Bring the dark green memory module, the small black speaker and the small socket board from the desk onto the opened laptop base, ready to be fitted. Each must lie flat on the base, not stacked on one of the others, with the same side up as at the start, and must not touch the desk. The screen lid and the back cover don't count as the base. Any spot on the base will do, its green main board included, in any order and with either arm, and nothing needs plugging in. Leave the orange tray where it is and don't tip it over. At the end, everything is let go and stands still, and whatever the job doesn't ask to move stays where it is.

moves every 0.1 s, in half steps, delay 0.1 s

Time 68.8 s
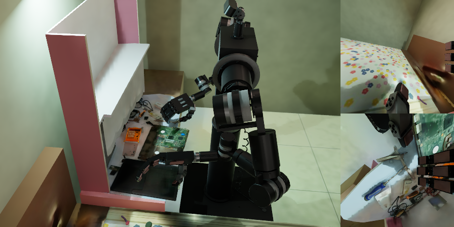C534 R509825713487571431403504522068e619752784 L497780519447584506564536567122e608746486

R492502496
R494502498
R496500498
R496500498500502500480
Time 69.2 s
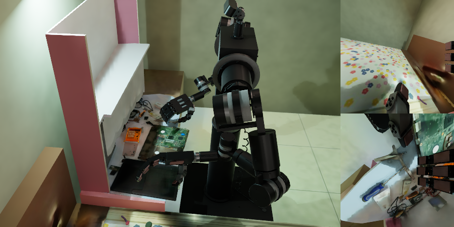C534 R508826712487571431403504522068e618752783 L497780519447584506564536567122e608746486

R494500498500502500480
R496500498
R496502498
R494502498
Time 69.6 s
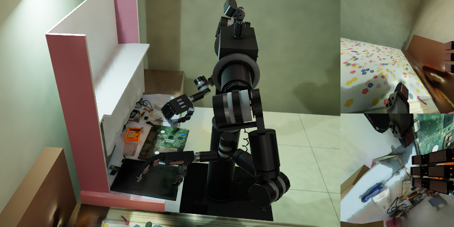C534 R507826712487571431403504523047e617753782 L497780519447584506564536567122e608746486

R494500498
R496500498
R496500498
R494502498
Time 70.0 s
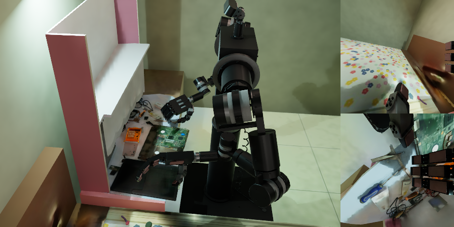C534 R506827711487571431403504523047e616753781 L497780519447584506564536567122e608746486

R494502500
R496500500
hold
hold
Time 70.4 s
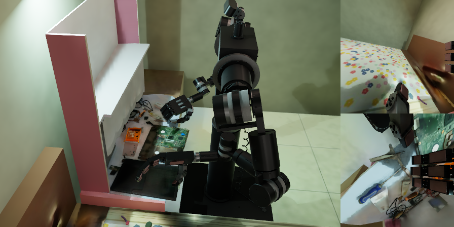C534 R505827711487571431403504523047e616754780 L497780519447584506564536567122e608746486

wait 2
R492496504504512496500
R486494508510522490500
R488492506510526490506
R486490506510526490506
R488492504508526488500
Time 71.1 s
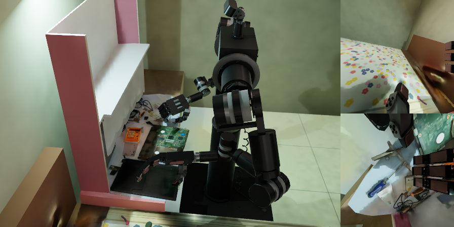C534 R502826713481577439409508540052e619756773 L497780519447584506564536567122e608746486

R484490506510526490500
R486492506510526488505
R486492504508526488505
R486490504508526490500
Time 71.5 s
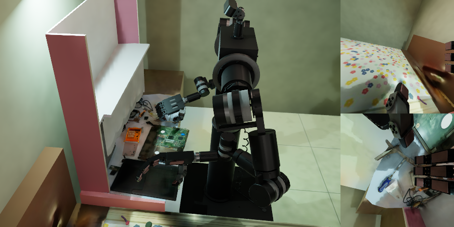C534 R499825716477584451419512558057e620759756 L497780519447584506564536567122e608746486

R486492504510528490500
R486498502510526490505
R488504502508524490505e478496406
R492508500502512494500e484498454
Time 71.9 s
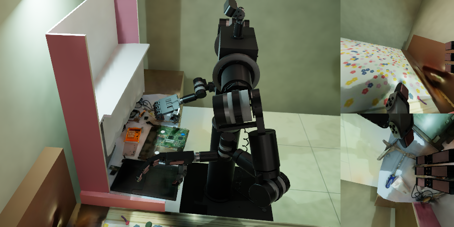C534 R496824718475590464434512574061e619760734 L497780519447584506564536567122e608746486

R496508496
R502514500
R500514500
R500514500
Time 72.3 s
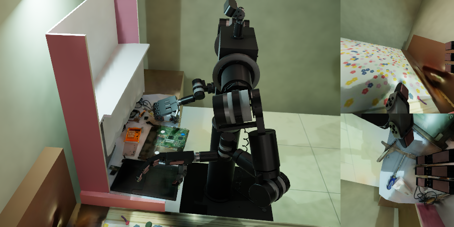C534 R496826718475590465436512576061e617760729 L497780519447584506564536567122e608746486

R500514500
R490508502
R480502502
R476500502
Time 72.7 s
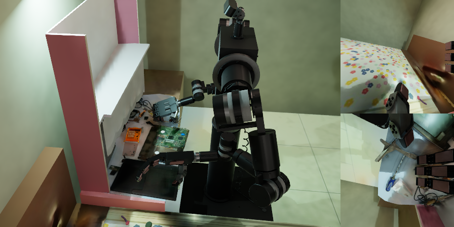C534 R494828718475590464436513576061e616760728 L497780519447584506564536567122e608746486

R476500502
R476500502
R476500502
R476500502
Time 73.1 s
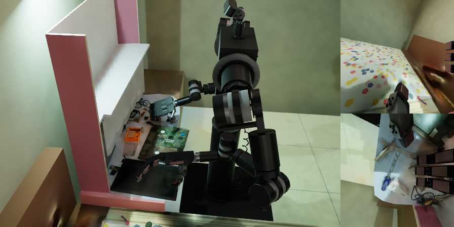C534 R489828718475590464436513576061e610761729 L497780519447584506564536567122e608746486

R476500502
R476500502
R476500502
R476498502
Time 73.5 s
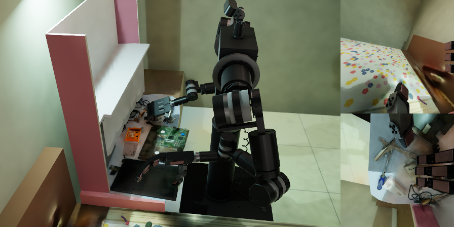C534 R483828719475590464436512576061e605762730 L497780519447584506564536567122e608746486

R476498502
R486500502
R488500502
R484500500
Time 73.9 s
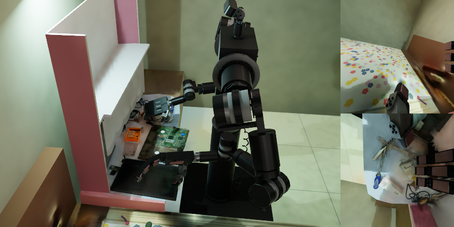C534 R479828719475590465436512576061e601762730 L497780519447584506564536567122e608746486

R484500500
R486500502
R488500502
R488500500
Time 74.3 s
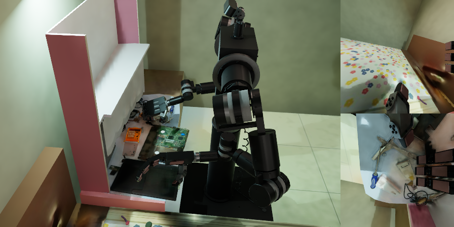C534 R476828719475590464436512576061e598762730 L497780519447584506564536567122e608746486

R488500500
R490500502
R492500502
R492500500
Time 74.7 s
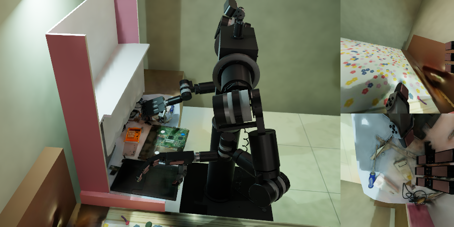C534 R474828719475590464436512576061e596762731 L497780519447584506564536567122e608746486

R492500500
R494500500
R494500500
R496500500e492502510
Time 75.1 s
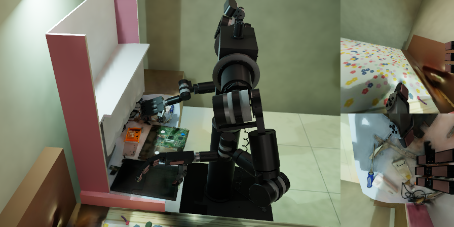C534 R472828720475590465436512576061e594762731 L497780519447584506564536567122e608746486

R496500500
R494500502
R496500502
R496500502
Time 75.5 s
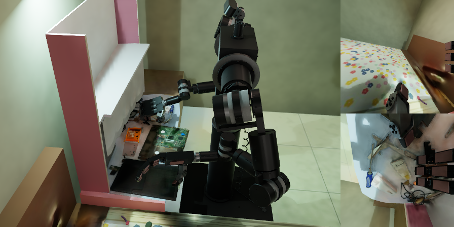C534 R471828720475590464436513576061e593762732 L497780519447584506564536567122e608746486

R496500500
R496500500
R496502502
R496502500
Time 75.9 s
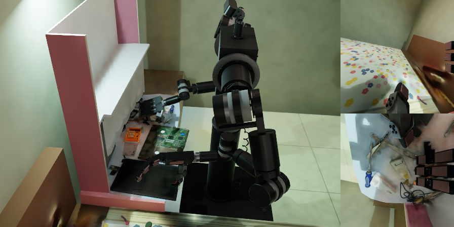C534 R470828720475590465436512576061e592762732 L497780519447584506564536567122e608746486

R496500500
R494500500
R496500500
hold
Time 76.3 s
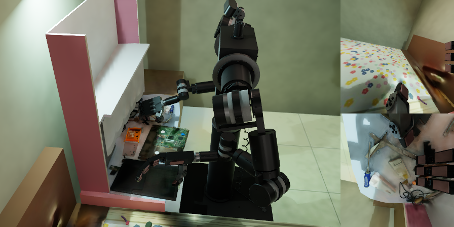C534 R469828720475590465436512576061e591762732 L497780519447584506564536567122e608746486

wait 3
R504484500
R508466500
R516478498
R524496496
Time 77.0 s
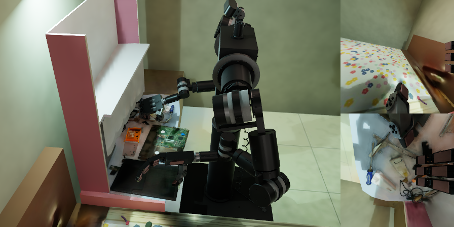C534 R471824720475590464436513576061e592762733 L497780519447584506564536567122e608746486

R528502496
R522502498
R522502498
R526500498502502500500
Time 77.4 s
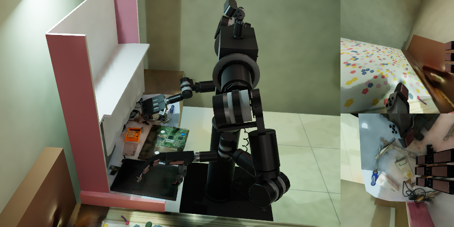C534 R476824719475590464436513576061e597763732 L497780519447584506564536567122e608746486

R528500496
R522502494
R522502498
R526500498
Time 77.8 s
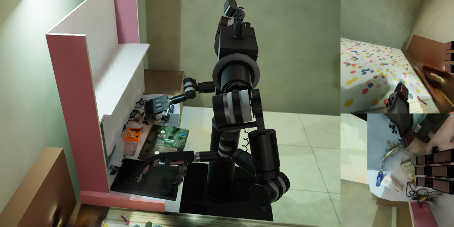C534 R481824718475590465437512577061e603762730 L497780519447584506564536567122e608746486

R526500496
R522500496
R510506498
R502512500
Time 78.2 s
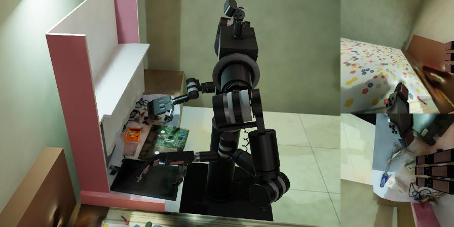C534 R486825718475590465437512577061e607762730 L497780519447584506564536567122e608746486

R500514502
R500514500
R500512500
R500512500
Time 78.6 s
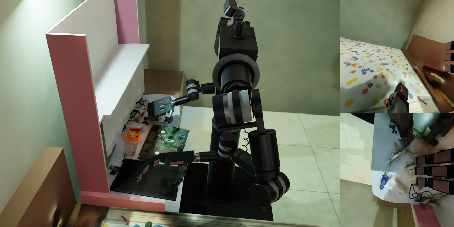C534 R486827718475590465437512577061e607762729 L497780519447584506564536567122e608746486

R492508502
R484502504500498500500
R480500506e476506532
R480500506500498500500e476506530
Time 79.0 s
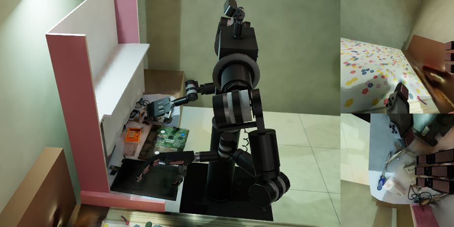C534 R484829718475590465436512576061e605762730 L497780519447584506564536567122e608746486

R486498506
R488500504500498500500
R486500504
R488500504
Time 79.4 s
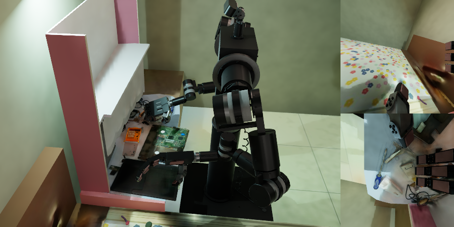C534 R480829719476590464435512575061e601763734 L497780519447584506564536567122e608746486

R488500502500498500500
R488500504
R490500504500498500500
R492500502
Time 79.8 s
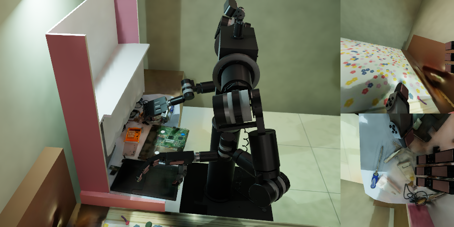C534 R478828719476590464434512574061e598763736 L497780519447584506564536567122e608746486

R492500504
R492500504500498500500
R492500502
R494500502
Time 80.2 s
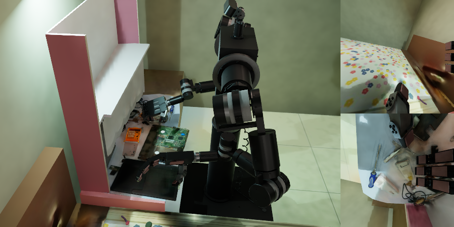C534 R476828720477590464433512573061e596763738 L497780519447584506564536567122e608746486

R494500502
R494500502
hold
R498502502500498500500
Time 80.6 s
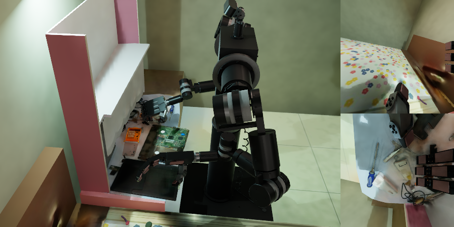C534 R475828720477590464433512573061e595763738 L497780519447584506564536567122e608746486

R496502502
R494500502
R496500502
R496500502
